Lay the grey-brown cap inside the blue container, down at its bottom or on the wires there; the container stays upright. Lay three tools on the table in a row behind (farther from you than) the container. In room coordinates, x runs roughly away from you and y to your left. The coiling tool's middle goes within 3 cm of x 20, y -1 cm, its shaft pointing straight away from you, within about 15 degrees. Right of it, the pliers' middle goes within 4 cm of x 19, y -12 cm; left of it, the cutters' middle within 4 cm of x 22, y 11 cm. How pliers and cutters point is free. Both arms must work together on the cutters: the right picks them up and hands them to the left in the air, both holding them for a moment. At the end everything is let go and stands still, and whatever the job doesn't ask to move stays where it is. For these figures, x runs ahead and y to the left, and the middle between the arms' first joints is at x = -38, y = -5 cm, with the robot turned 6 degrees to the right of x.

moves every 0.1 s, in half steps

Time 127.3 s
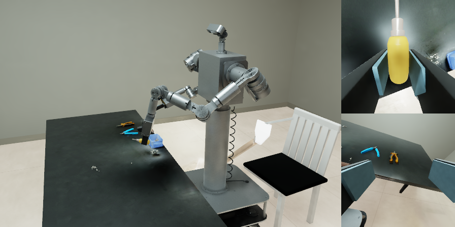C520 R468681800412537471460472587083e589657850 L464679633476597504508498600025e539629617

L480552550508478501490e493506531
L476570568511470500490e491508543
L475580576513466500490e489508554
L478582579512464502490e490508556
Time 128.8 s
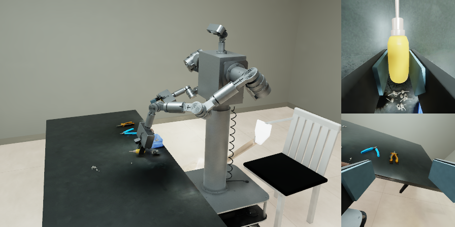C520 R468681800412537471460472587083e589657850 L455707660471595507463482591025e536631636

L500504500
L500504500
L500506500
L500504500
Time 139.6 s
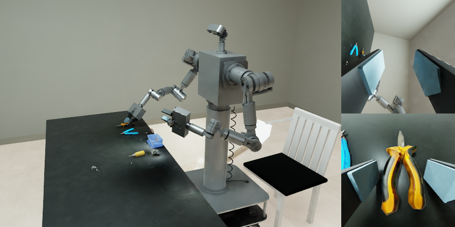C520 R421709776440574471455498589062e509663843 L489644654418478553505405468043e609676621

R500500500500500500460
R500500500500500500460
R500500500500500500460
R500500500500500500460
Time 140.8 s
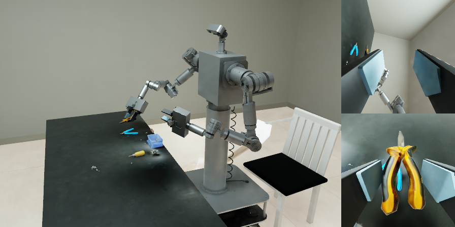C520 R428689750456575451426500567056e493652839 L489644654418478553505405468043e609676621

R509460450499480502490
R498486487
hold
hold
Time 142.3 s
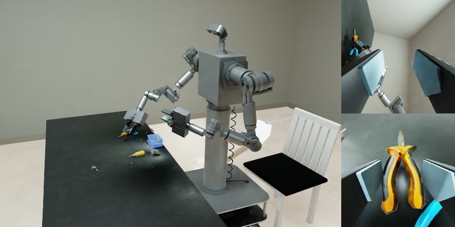C520 R431701713458575449424502565056e494654805 L489644654418478553505405468043e609676621

R550534378500494500490e535496389
R556526386501492503490e540492400
R551518406503494503490e537488414
R543510428503494503490e531488437
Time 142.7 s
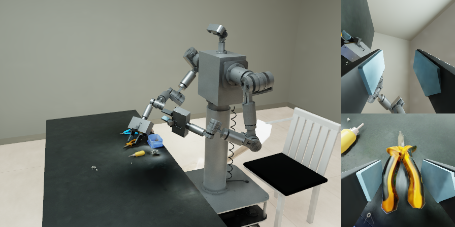C520 R441707691458575448422499562056e501652786 L489644654418478553505405468043e609676621

R528502457e519492464
R512500483e507498487
hold
hold
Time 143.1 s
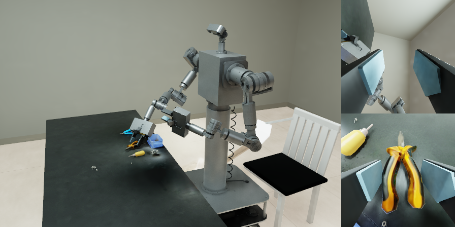C520 R444707687459575448421499561056e503651782 L489644654418478553505405468043e609676621

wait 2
R500502500
R500504500
R500504500
R500506500e481490510
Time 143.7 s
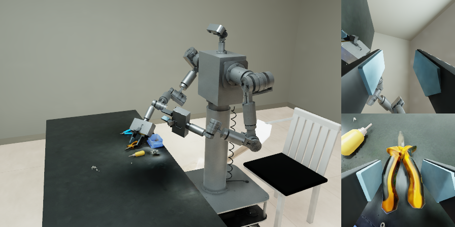C520 R444707687459575448421499561056e502651782 L489644654418478553505405468043e609676621

R500506500e476488513
R494504504
R497502501
R500504500
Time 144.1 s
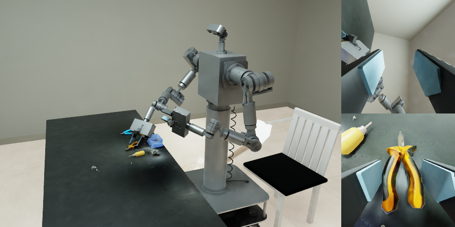C520 R444708687458575448421499561056e500650783 L489644654418478553505405468043e609676621

R500506500
R500506500e489494507
R500504500e485492507
R499504504
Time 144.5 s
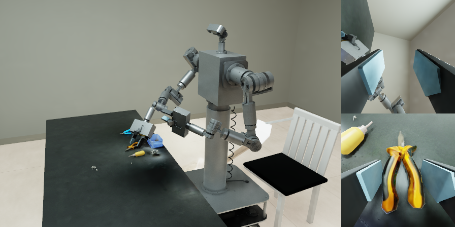C520 R444708686459574447421499561056e499648783 L489644654418478553505405468043e609676621

R500500500
hold
hold
hold
R500500500500500500519
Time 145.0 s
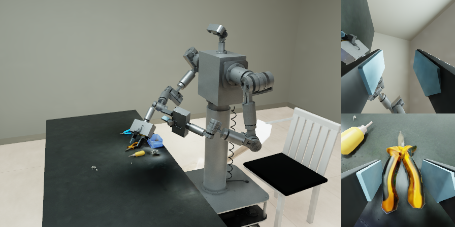C520 R444708686458574447421499561058e498648783 L489644654418478553505405468043e609676621

R500500500500500500519
R500500500500500500513
hold
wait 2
R500482500
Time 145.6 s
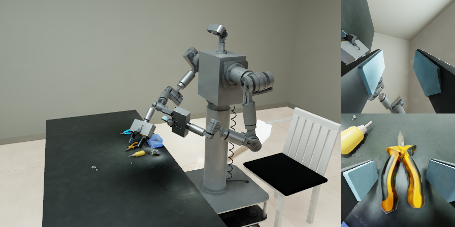C520 R444708687458575448421499561074e498648784 L489644654418478553505405468043e609676621

R500464500
R498458499
R498460499
R514452537505510493500
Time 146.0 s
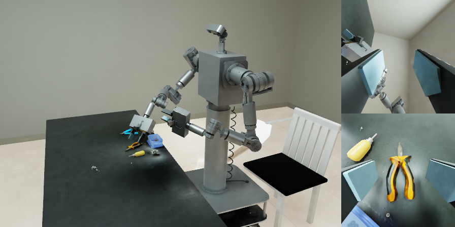C520 R445700689459576450422499562074e495647786 L489644654418478553505405468043e609676621

R528444576508520484500e465494549
R531440585509522482500e465490549
R528440587511520483500
R532440584509520482500
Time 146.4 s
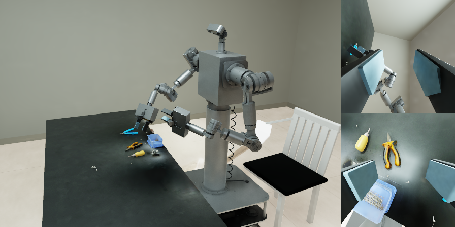C520 R452688707463585463433503574074e489645794 L489644654418478553505405468043e609676621

R531440585509522482500
R517466547505512491500
R502490507
hold
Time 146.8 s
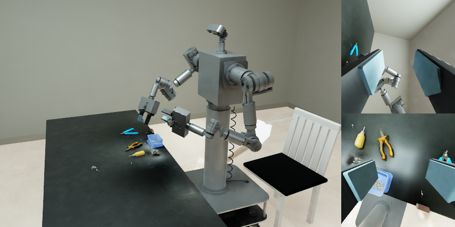C520 R455682716465588468439505579074e488645797 L489644654418478553505405468043e609676621

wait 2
R506516519501504496500e507512509
R520554562507516492500e525542532
R539590612512530490500e548570555
R554602639515536488500e566580570
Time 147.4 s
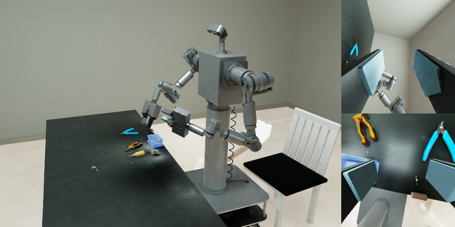C520 R460695732466592479453502588074e493653804 L489644654418478553505405468043e609676621

R558588634515532488500e567568567
R542556590512522491500e548542545
R519524535506508496500e519516518
R504504506
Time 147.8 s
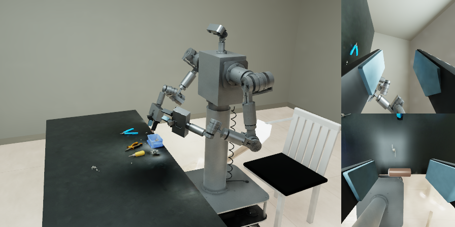C520 R467704748468594490465498594074e502662812 L489644654418478553505405468043e609676621

hold
hold
hold
R501506498497500501492
R503510499497502501492
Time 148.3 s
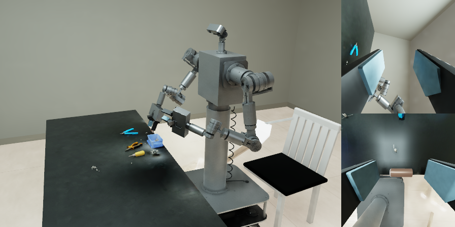C520 R467705747468594489465499594068e502662813 L489644654418478553505405468043e609676621

R502510501
R502508501
R502508501
R500510500
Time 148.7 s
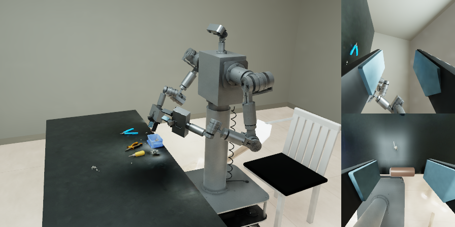C520 R467706747467594488465499594066e503663813 L489644654418478553505405468043e609676621

R500508500
R500506500
R501506498
R500506500
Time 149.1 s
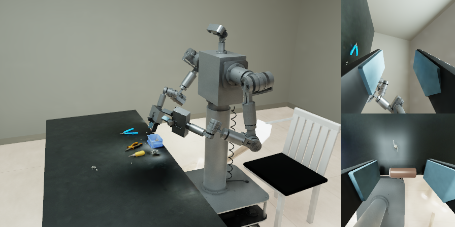C520 R467708747467594488465499594066e504663813 L489644654418478553505405468043e609676621

R502506501
R502504501
R500504500
R500504500
